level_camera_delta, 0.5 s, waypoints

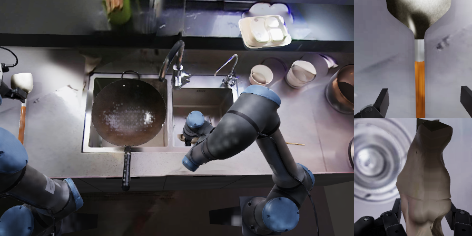R 165 1381 412, 0 100 0, -8 0 -100, 56. L -619 1084 468, 0 100 1, 99 0 13, 88. Camera 1396, 7 93 36, 100 -8 0

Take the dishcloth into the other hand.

R500494499500501500445 L500500500500500500500
